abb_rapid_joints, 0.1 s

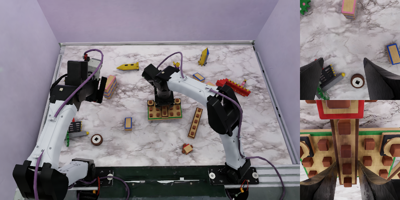R joints 44 122 102 -63 11 42, 303 -24 59, 21 -7 -98, 2 -100 8, 31. L joints -8 66 65 -48 -1 9, 295 276 201, 66 -7 -75, -23 -97 -11, 65. Camera -166 52 944, 50 -1 -87, -1 -100 0
T_ROB_R: MoveAbsJ [44.3,122.4,101.8,-63.1,11.3,42.1], vmax, fine, tool0;
T_ROB_R: g_MoveTo 31.2;
T_ROB_L: MoveAbsJ [-8.3,66.0,65.3,-47.5,-0.9,9.2], vmax, fine, tool0;
T_ROB_L: g_MoveTo 65.0;

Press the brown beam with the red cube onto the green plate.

T_ROB_R: MoveAbsJ [43.8,119.0,98.9,-59.4,9.7,41.7], vmax, fine, tool0;
T_ROB_R: g_MoveTo 0.0;
T_ROB_L: g_MoveTo 65.5;
